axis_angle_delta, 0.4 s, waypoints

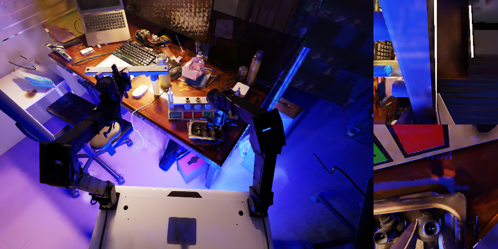R 345 -150 29, 5 0 -100, -19 -98 -1, 27. L 460 249 286, 99 -10 -1, 1 1 100, 17. Camera -177 -36 839, 56 3 -83, 5 -100 -1

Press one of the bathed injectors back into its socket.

right position: 0.3 -0.6 10.9; rotation: -0.16 -0.99 0.02 27.4; gripper: 0.0
left position: 0.0 0.0 0.0; gripper: 0.0
